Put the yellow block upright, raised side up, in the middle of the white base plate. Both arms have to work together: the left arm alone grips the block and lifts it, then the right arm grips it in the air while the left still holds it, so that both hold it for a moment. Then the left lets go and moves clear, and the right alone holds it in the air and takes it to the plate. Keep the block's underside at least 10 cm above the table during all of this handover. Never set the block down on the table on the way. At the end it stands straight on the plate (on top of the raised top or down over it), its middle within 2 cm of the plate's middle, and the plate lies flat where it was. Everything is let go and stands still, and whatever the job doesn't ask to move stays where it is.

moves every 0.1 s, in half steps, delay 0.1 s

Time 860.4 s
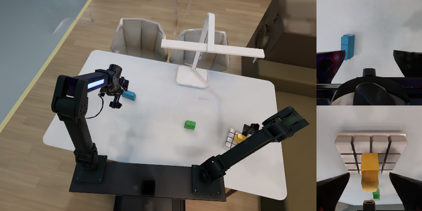C560 R627755341452585521456498410082 L457721384517596521475525406084

R525406484
R523396482
R517400485
R511410487
R505436490
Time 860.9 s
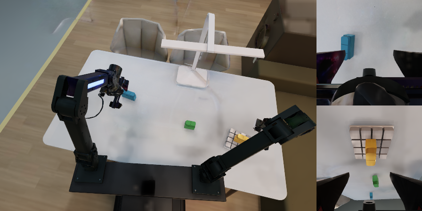C560 R633733338453586521456498410084 L457721384517596521475525406084

R501456492
R500480494
R500492498
hold
hold
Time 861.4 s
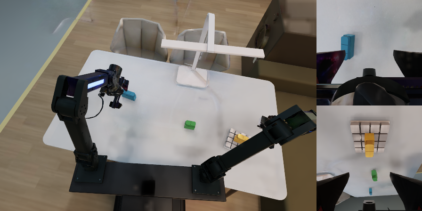C560 R633725337452585521457497410084 L457721384517596521475525406084

hold
hold
hold
hold
hold
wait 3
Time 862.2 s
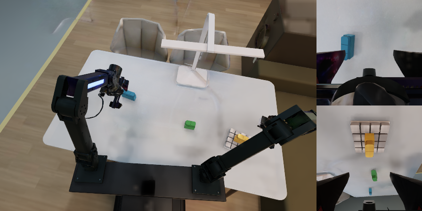C560 R634725337452585521457498410084 L457721384517596521475525406084

hold
hold
hold
hold
hold
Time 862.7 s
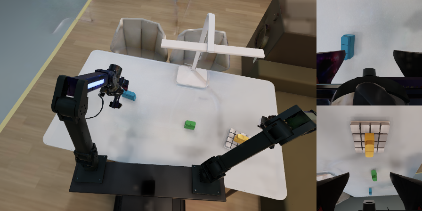C560 R634725337452585521457498410084 L457721384517596521475525406084

done
